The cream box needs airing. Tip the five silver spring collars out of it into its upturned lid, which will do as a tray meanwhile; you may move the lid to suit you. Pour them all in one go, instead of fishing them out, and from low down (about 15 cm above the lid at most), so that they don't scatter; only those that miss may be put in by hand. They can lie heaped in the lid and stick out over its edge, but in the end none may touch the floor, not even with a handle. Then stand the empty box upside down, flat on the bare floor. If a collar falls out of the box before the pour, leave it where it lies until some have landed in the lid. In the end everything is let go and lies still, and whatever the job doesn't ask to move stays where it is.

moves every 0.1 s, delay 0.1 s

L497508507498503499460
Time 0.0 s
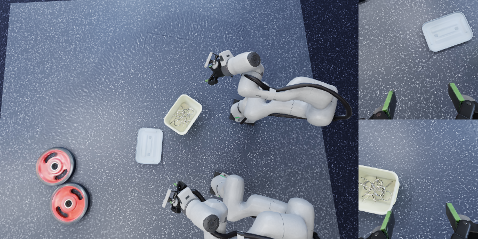C582 R546764353454587515529498596087e685722295 L493763179453587511528503596086e640720154

L494516514496507498460
L490524522494509497460
L488525523494510497460
L489525522494510497461
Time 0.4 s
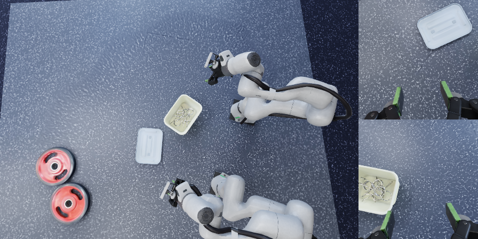C582 R546764353454587515529498596087e685722295 L490771187457590510539508592056e635715153

L489525522494511497471
L489525523494511497480
L489524523494511497490
L488524522495511497500
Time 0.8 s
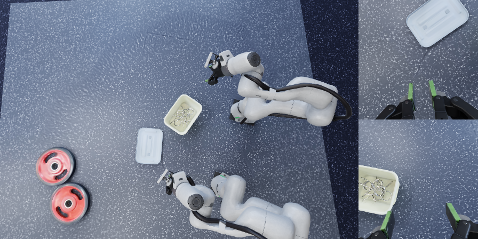C582 R546764353454587515529498596087e685722295 L486783197464593509556514582026e621705154

L489524522495511497500
L489524523495511497500
L489524523495511497500
L488525523495511497500
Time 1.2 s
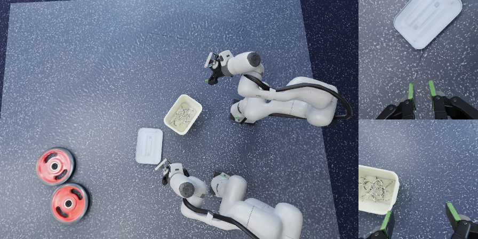C582 R546764353454587515529498596087e685722295 L482794206470595507569517570026e606699158

L488525522495511497500
L489525523496511497500
L489524523496511496500
L489525523496511496500
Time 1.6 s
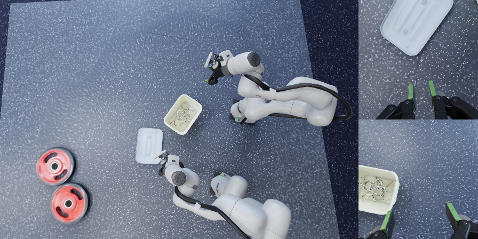C582 R546764353454587515529498596087e685722295 L478803214475597506579517558026e593695163

L488525524496512496500
L488525524497512497500
L489524523497511497500
L489524523497511496500
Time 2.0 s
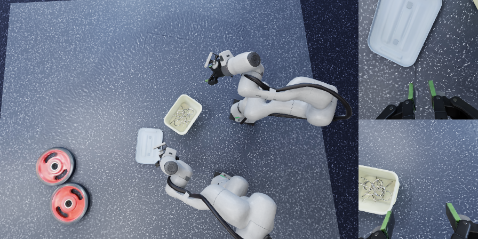C582 R546764353454587515529498596087e685722295 L474814223481598504589515543026e577694170

L489525524497512496500
L489525524497512496500
L490526523498511496500
L490526522498511495500
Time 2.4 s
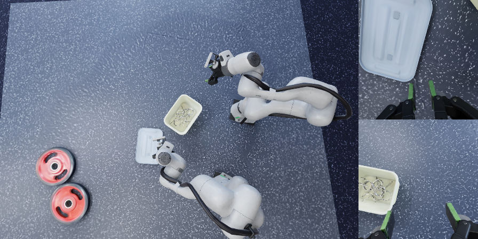C582 R546764353454587515529498596087e685722295 L470826233488599502596511524026e562698180

L490527521498512495500
L491529518498512495500
L494531516499511496500
L495530512499510496500
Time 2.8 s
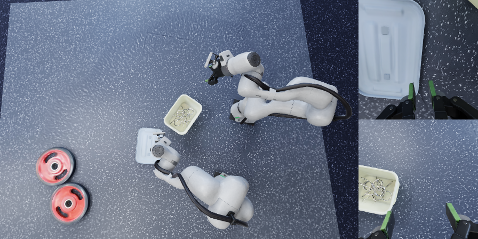C582 R546764353454587515529498596087e685722295 L467838240495600501600505507026e551703187

L496519509500506498500
L497514505500504498500
L499513502500505498500
L500517501500505498500
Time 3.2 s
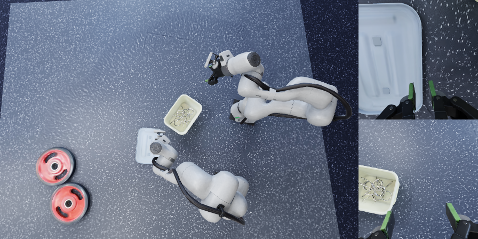C582 R546764353454587515529498596087e685722295 L467845241498600500600502499026e545707190

L498515502500503499500
L499510502500502499500
L499507502500503499500
L499507502
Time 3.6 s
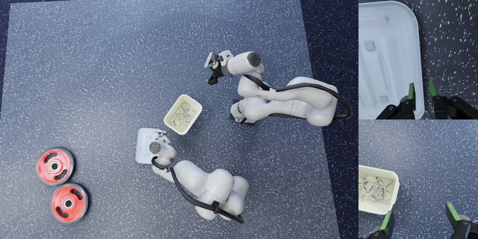C582 R546764353454587515529498596087e685722295 L466850241499600500600501496026e542709192

L500508502500502499500
L500508502
L499507502500502499500
L498503501
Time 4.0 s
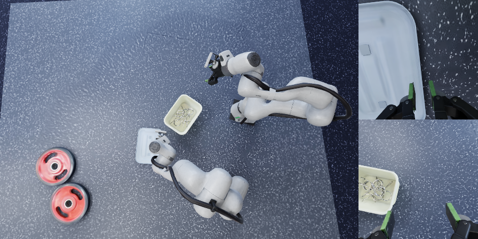C582 R546764353454587515529498596087e685722295 L467852241500600500600500493026e541710192

hold
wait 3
L502503500
L503506499
L503505500
